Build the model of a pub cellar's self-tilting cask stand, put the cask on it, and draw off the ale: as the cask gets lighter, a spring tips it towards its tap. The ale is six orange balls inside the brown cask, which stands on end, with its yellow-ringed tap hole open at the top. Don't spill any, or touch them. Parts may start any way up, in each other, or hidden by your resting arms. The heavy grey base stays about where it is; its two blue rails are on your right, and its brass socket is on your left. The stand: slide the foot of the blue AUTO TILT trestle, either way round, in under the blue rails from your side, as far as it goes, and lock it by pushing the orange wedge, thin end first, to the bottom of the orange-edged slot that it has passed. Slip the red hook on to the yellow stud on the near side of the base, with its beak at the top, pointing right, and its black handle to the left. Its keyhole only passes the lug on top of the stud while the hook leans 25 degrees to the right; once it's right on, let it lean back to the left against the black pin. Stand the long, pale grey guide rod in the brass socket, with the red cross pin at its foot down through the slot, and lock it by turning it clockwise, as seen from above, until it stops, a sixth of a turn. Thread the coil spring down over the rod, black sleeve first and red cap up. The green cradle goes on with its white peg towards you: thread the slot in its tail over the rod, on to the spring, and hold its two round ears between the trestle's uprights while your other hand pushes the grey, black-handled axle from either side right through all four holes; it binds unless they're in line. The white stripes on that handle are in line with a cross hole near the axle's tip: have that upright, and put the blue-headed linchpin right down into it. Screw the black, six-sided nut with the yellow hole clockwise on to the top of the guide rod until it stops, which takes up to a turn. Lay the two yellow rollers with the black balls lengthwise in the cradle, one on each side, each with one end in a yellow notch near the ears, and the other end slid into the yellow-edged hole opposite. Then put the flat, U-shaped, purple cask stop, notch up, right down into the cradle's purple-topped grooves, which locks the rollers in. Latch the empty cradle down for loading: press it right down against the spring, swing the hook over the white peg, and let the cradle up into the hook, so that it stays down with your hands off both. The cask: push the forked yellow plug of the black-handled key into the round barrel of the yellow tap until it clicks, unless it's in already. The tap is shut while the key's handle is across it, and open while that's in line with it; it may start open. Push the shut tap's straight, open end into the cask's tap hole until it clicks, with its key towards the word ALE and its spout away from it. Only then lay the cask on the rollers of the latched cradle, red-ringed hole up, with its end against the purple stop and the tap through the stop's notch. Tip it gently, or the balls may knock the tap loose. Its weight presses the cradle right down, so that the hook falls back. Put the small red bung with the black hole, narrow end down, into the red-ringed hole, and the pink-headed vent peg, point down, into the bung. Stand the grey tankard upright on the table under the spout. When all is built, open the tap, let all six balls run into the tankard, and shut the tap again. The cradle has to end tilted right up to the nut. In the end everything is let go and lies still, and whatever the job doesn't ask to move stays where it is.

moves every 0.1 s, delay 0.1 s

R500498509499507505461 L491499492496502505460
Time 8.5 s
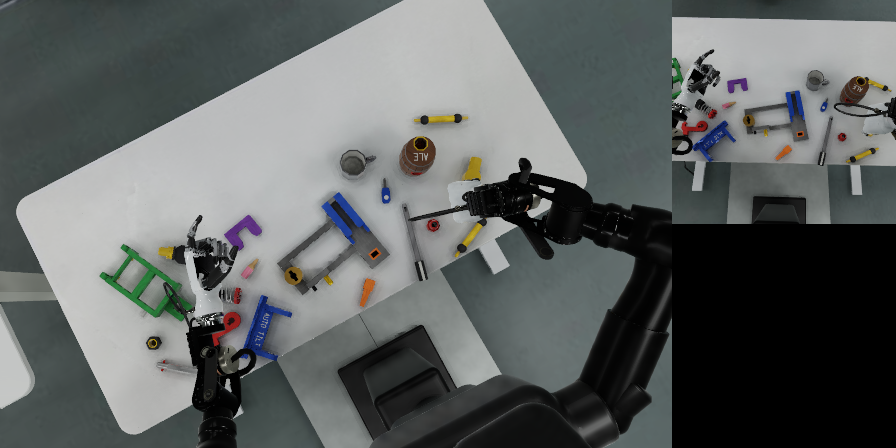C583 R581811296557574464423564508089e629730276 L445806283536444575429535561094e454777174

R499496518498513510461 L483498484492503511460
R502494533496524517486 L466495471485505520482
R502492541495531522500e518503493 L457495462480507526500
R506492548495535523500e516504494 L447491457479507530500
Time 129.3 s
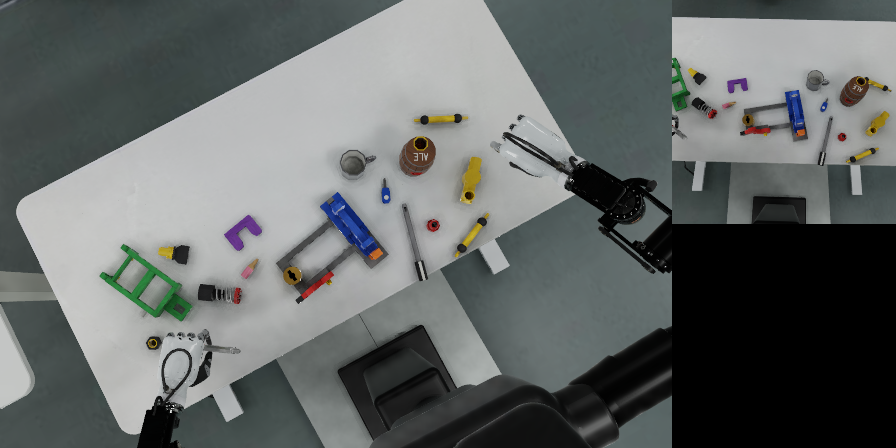C583 R584788321465593484425483564026e661735252 L441831228555581521488483598012e447753141

L541485539509486461492
L542486539509486460492
L543486539510486460492
L543487539509486460492
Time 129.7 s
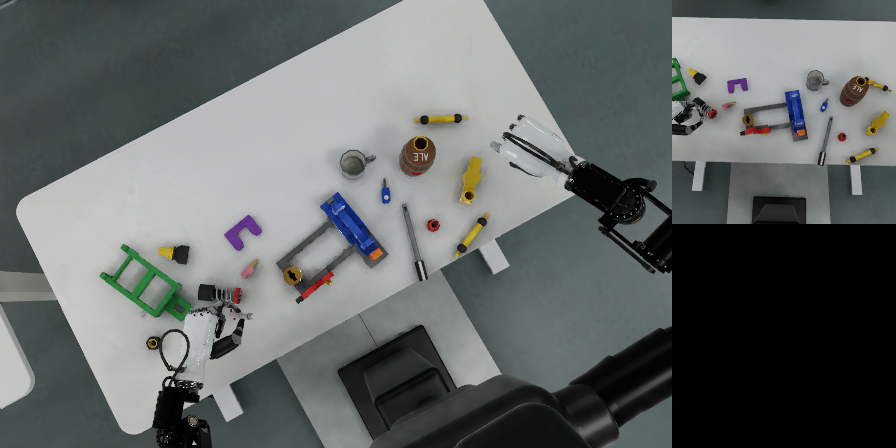C583 R584788321465593484425483564026e661735252 L457823245583533545457485589012e449766145

L543487538509486460492
L538492532508489467492
L532499526506491473492
L516510514503495485492
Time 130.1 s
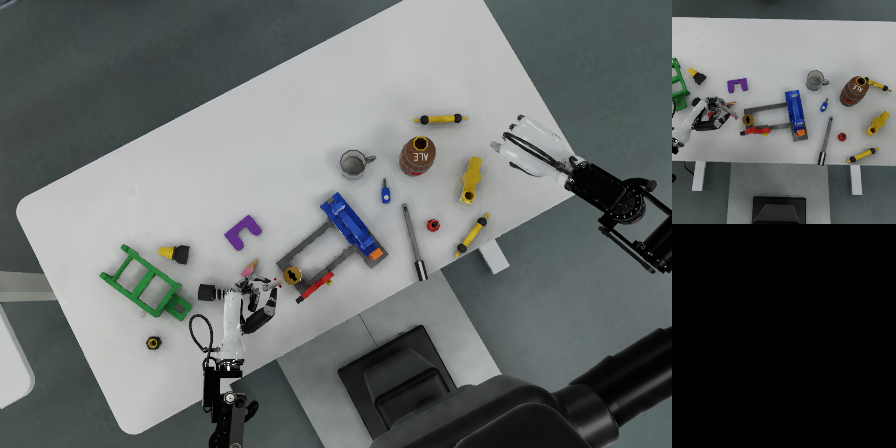C583 R584788321465593484425483564026e661735252 L473818260577483562438502578012e457782150

L507519504500499496492
L500514500
L502504500
hold
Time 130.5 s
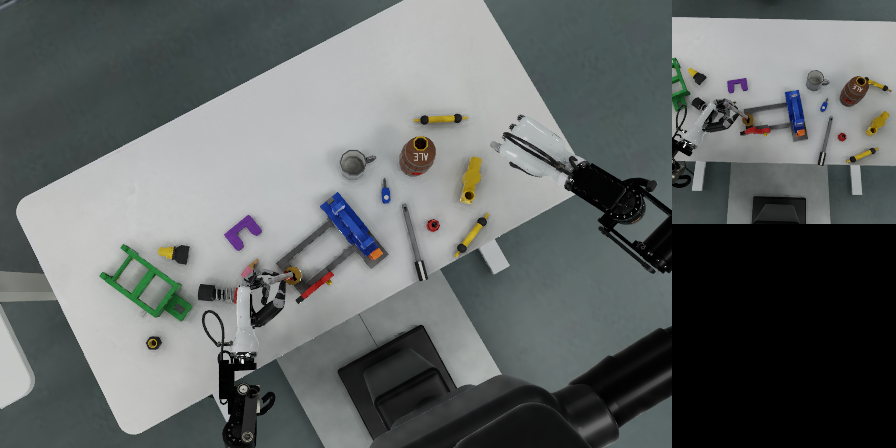C583 R584788321465593484425483564026e661735252 L475823262573476564435507576012e461788153

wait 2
L504501501498501504492
L507502503495501509492
L508502504493501512492
L509502504493501513492
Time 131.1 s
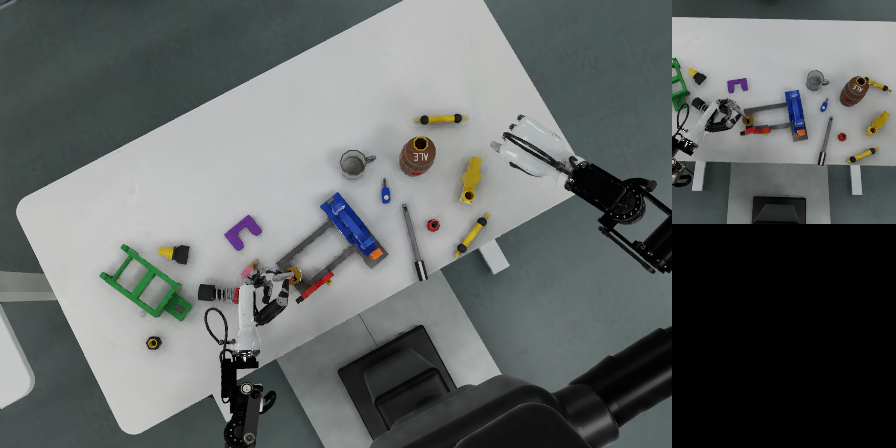C583 R584788321465593484425483564026e661735252 L477824263575486564436505576012e460787153

L507503503495501510492
L505504501496500507492
L501503500498500504492
hold
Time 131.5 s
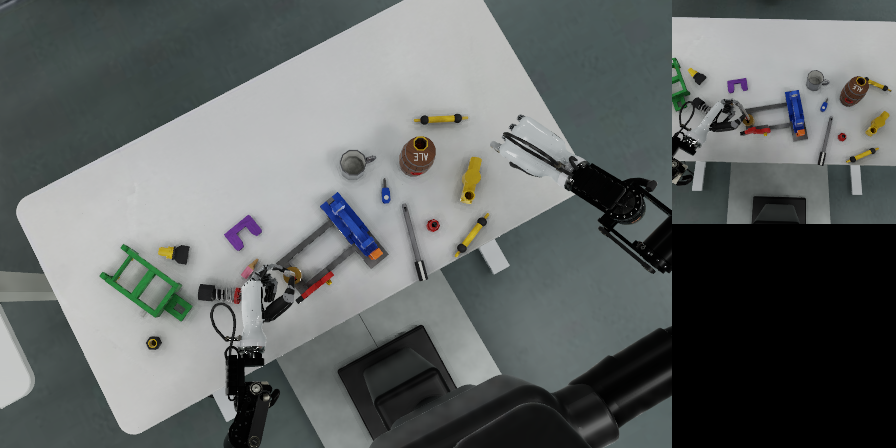C583 R584788321465593484425483564026e661735252 L480825265577500564436502577012e458784154

hold
hold
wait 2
L500502500
L500504500
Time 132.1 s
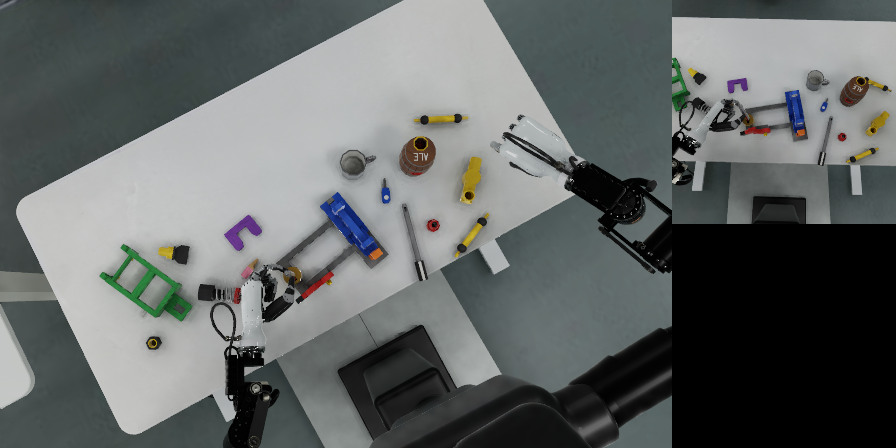C583 R584788321465593484425483564026e661735252 L480825265577501564436501577012e457784154

L500504500
L502503500
L502503500
L501504500
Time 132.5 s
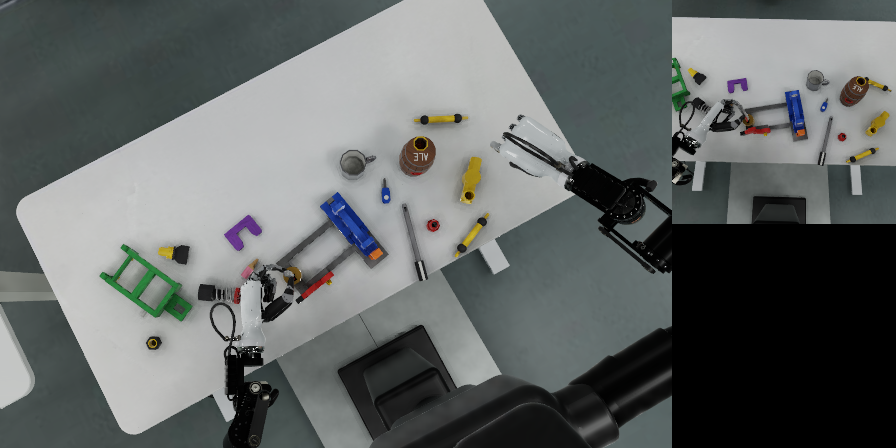C583 R584788321465593484425483564026e661735252 L479827265577501564436501577012e458785154

L501505500
L501506500
L500500500
L500500500500500500492
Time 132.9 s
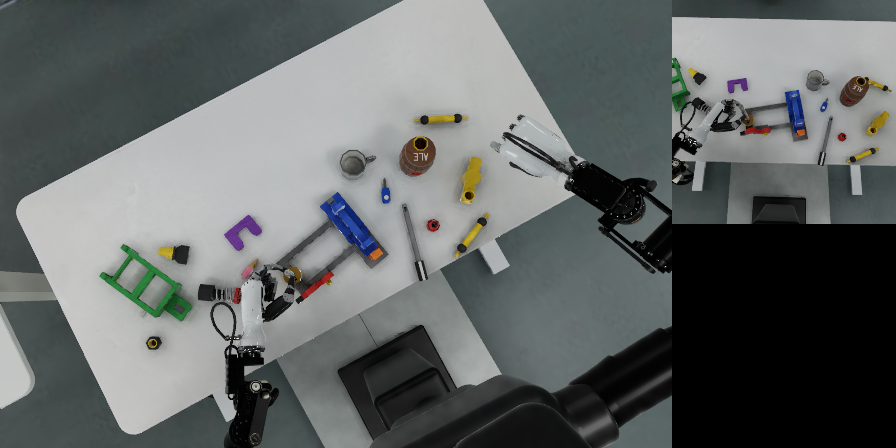C583 R584788321465593484425483564026e661735252 L480827265577500564436501577012e458785154

hold
hold
hold
L500503500
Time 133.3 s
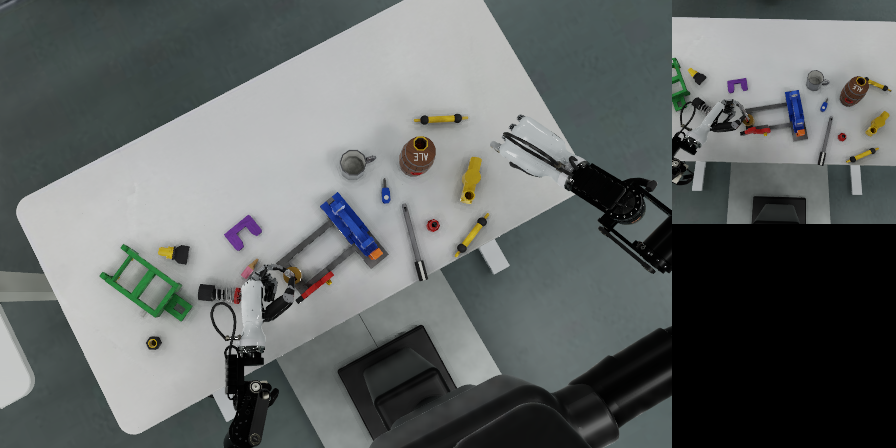C583 R584788321465593484425483564026e661735252 L480827265577500564436500577012e458785154

L500504500
L500505500
L500500500
L500500500500500500492
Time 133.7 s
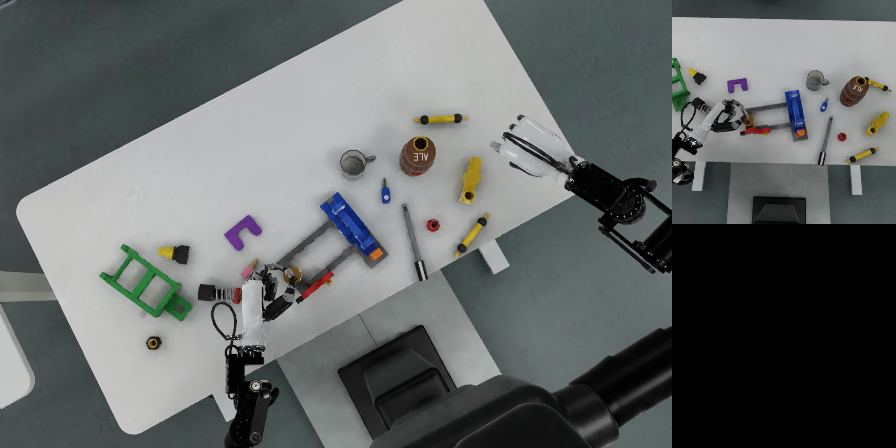C583 R584788321465593484425483564026e661735252 L480828265577500564436500577012e459786155

hold
hold
hold
hold
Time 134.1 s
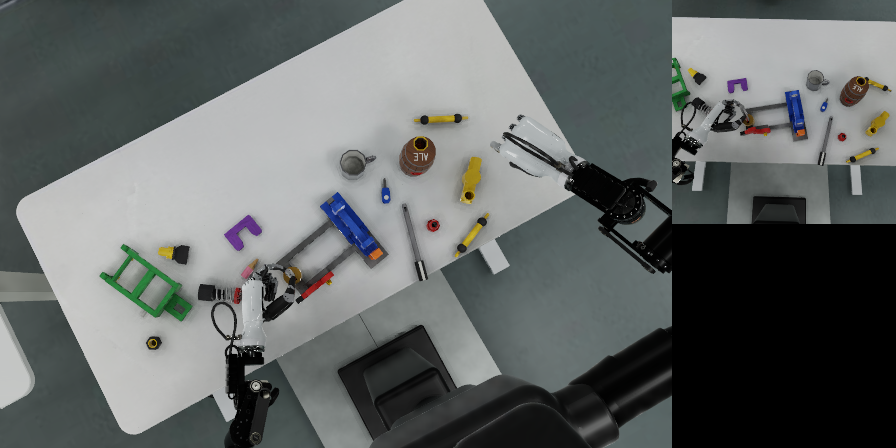C583 R584788321465593484425483564026e661735252 L480828265577500563437500577012e459786155

L500503500
L501506500
L501508500
L500508500
L500508500
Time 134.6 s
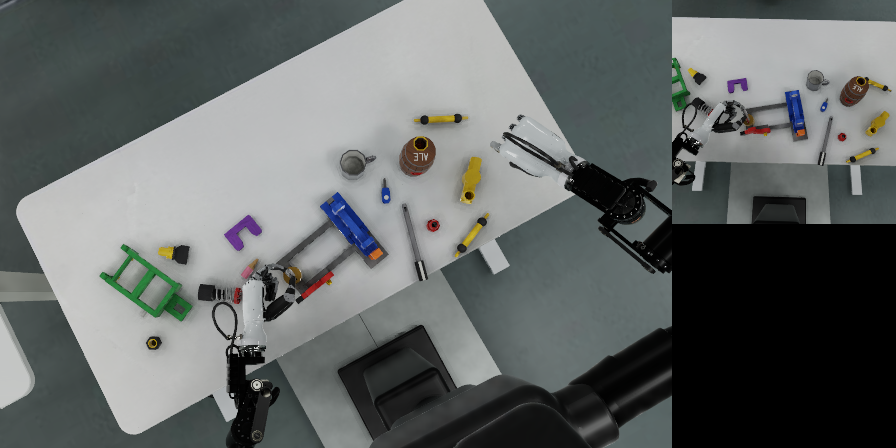C583 R584788321465593484425483564026e661735252 L480830265577500564436500577012e460787155

L500508500
L500505500
hold
hold
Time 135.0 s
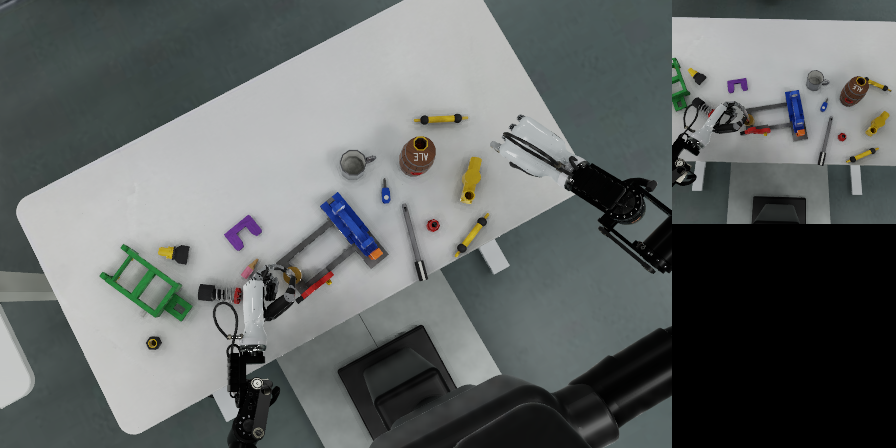C583 R584788321465593484425483564026e661735252 L480832265577500564436500577012e461788156

hold
L501502500
L501504500
L500503500
hold
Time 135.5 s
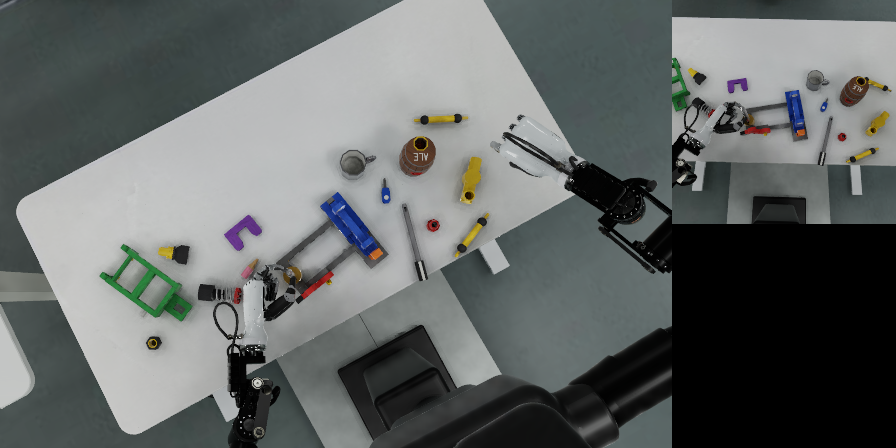C583 R584788321465593484425483564026e661735252 L480833265577500564436499577012e461788156

L500500500
hold
L500500499
L500499499
hold
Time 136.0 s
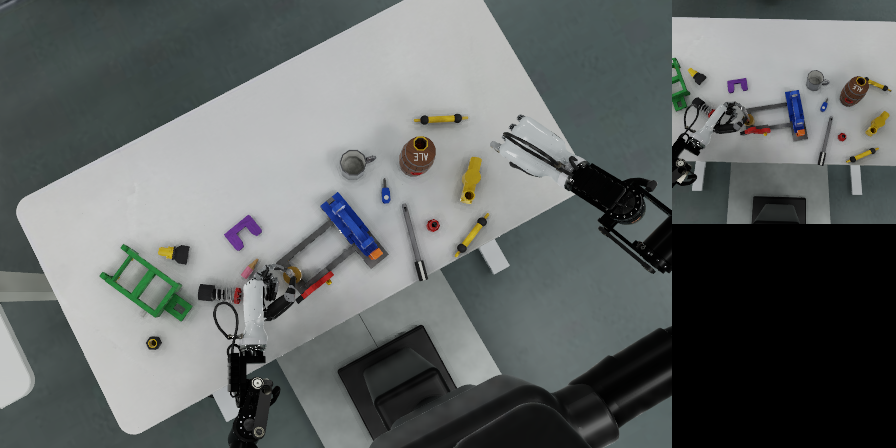C583 R584788321465593484425483564026e661735252 L480833265577500564436499577012e461788156

hold
hold
L500500499500506500492
L500500499500512500492
L499500500500516501492
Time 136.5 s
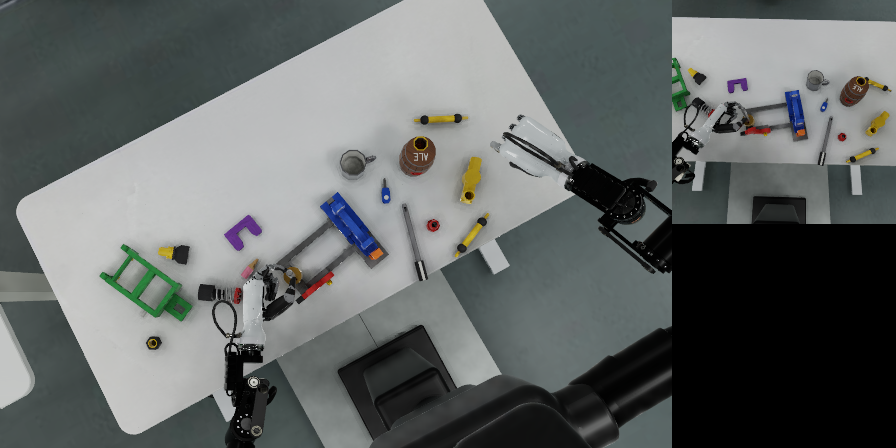C583 R584788321465593484425483564026e661735252 L480832265581499559441500581012e460788158

L499500500501518501492
L499500501500515500492
L499500502500511500492
L499500502500506501492
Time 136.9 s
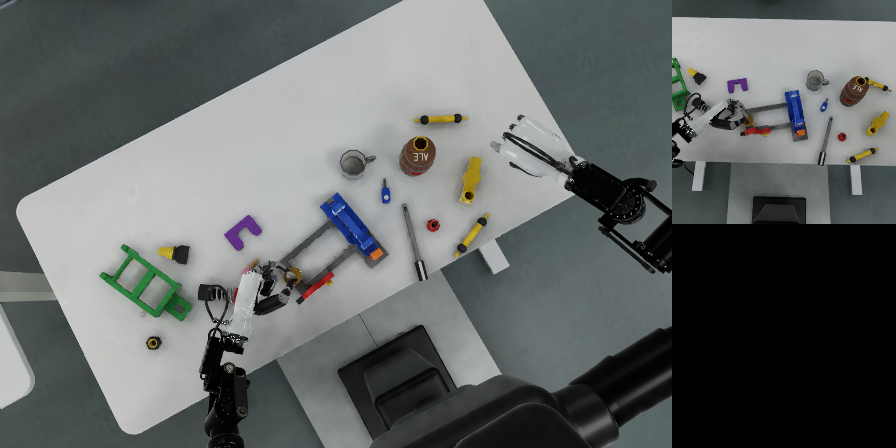C583 R584788321465593484425483564026e661735252 L480832264592499539461500592012e459786166

L500500502
hold
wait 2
L500500501501500500520
L499500501501500500520
